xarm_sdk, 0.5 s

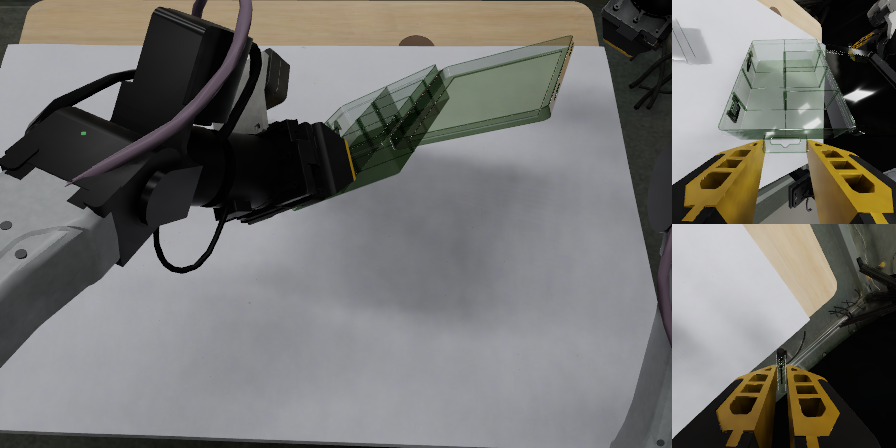R 515 -308 118, 23 -3 -97, 76 -62 20, 7. L 294 27 184, 36 -56 -74, 0 -80 60, 40. Camera -1 0 706, 43 2 -90, 1 -100 -1
right.set_servo_cartesian([514.6, -307.7, 117.8, 168.5, -6.5, 52.3])
right.set_gripper_position(65)
left.set_servo_cartesian([294.0, 26.8, 183.7, 140.9, -16.7, 13.5])
left.set_gripper_position(359)

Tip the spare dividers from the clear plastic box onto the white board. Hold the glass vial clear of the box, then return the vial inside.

right.set_servo_cartesian([514.6, -307.5, 118.0, 168.6, -6.6, 52.3])
right.set_gripper_position(23)
left.set_servo_cartesian([289.0, 20.9, 164.8, 153.8, -39.6, -5.1])
left.set_gripper_position(228)
